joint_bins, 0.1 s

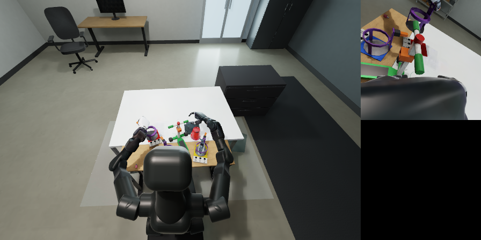R joints -67 -29 25 41 -11 -7 32, 639 -104 238, -4 87 -50, 85 29 44, 51, tips -55 84 167, -60 153 180, -50 91 113, -69 94 108, -86 95 101. L joints -55 39 -24 -3 79 -13 -58, 584 287 228, 32 66 -68, 90 -44 -1, 21, tips -5 118 151, -4 164 160, 16 107 102, 27 112 103, 43 113 105. Camera -95 -35 1141, 63 1 -78, 2 -100 0

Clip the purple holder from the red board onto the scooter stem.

128 128 128 128 128 128 128 154 128 128 128 128 128 128 128 128 128 128 128 128 128 128 128 124 138 120 121 114 129 133 0 128 128 128 128 128 128 128 128 128 128 128 128 128 128 128
